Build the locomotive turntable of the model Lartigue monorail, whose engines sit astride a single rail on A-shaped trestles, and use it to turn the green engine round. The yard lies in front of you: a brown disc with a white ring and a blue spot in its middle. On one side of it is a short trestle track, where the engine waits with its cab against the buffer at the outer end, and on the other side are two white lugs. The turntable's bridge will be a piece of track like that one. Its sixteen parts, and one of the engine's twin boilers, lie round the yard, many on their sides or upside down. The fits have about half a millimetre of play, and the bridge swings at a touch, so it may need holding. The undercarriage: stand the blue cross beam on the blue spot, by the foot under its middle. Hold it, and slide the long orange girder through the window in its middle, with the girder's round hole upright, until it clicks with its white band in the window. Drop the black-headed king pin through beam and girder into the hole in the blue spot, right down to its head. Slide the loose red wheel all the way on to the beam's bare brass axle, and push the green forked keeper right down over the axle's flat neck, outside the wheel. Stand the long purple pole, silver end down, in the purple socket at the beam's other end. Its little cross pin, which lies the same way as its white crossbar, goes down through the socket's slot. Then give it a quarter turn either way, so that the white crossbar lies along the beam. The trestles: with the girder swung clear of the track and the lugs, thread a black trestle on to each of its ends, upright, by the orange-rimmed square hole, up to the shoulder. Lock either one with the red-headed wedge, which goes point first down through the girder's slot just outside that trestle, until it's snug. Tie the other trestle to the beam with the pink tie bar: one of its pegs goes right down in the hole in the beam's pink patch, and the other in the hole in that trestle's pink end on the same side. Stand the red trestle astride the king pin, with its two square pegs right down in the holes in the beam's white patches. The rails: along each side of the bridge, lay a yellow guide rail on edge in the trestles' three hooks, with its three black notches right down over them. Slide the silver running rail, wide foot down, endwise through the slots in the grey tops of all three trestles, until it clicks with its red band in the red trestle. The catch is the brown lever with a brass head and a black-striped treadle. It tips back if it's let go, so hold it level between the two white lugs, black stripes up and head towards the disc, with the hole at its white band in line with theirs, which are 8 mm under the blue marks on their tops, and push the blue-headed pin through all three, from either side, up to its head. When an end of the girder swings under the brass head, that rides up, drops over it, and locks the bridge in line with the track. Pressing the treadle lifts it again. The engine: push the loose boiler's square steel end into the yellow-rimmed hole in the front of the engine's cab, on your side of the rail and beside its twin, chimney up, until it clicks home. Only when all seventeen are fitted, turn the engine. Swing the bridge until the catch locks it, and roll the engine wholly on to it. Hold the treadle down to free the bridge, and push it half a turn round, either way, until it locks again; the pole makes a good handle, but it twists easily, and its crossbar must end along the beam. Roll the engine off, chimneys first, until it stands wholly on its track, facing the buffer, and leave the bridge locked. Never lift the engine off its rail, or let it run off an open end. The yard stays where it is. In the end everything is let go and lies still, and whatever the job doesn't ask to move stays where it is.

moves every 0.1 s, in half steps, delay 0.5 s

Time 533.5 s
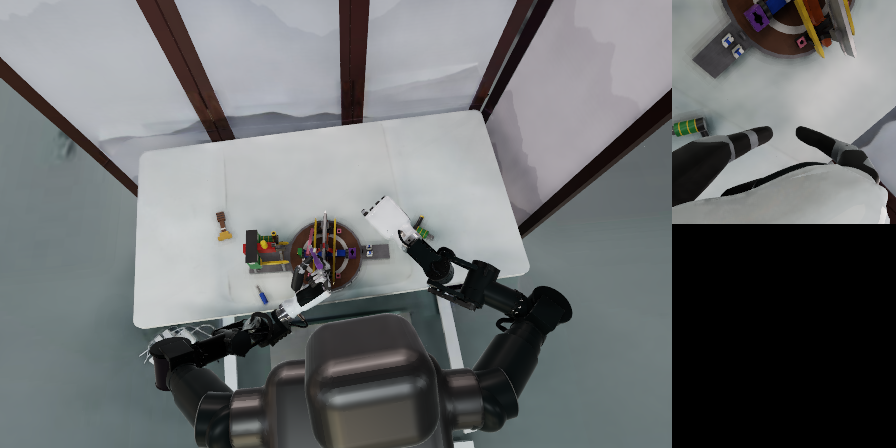C569 R522758352483593534421466551018e608732285 L484760328494458590595526518010e407747260

L523510510488496488495
L522514512485496490495e529526484
L522514512484496489495e530526480
L523518508482494489495
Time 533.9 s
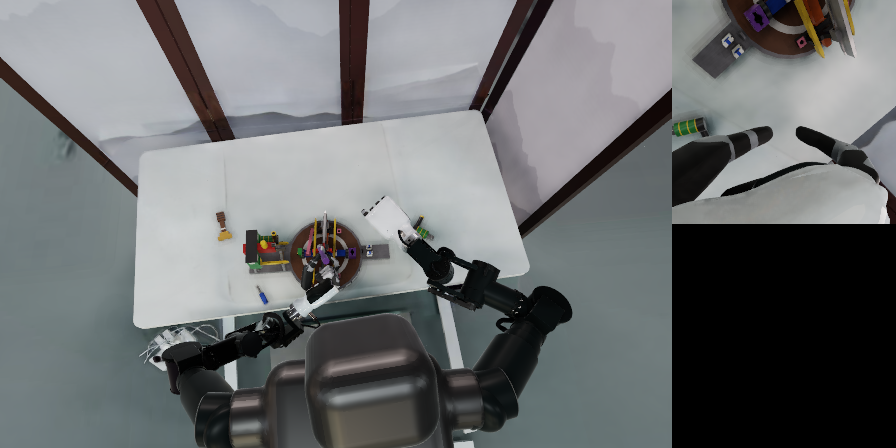C569 R522758352483593534421466551018e608732285 L489762330488467594596519519010e413753258

L523516508485494490495
L523512510485494490495
L520516511483494491495
L520514511483494491495
